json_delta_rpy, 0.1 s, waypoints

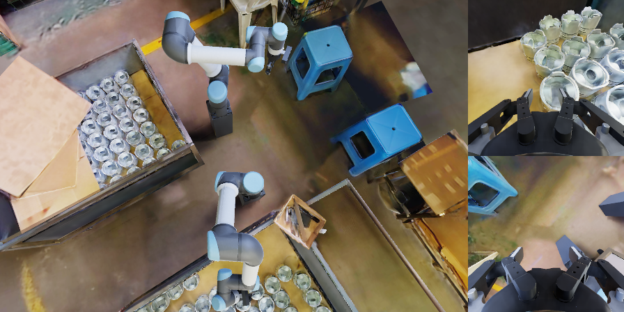R -329 -282 488, 2 1 -100, 68 73 2, 85. L 208 839 113, -65 15 -74, 23 97 0, 49. Camera 173 447 1809, -9 -23 -97, -93 36 0

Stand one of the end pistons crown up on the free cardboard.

{"left": {"position": {"x": -25.1, "y": 4.2, "z": -30.0}, "rotation": {"roll": 0.0, "pitch": 0.0, "yaw": -0.1}}}
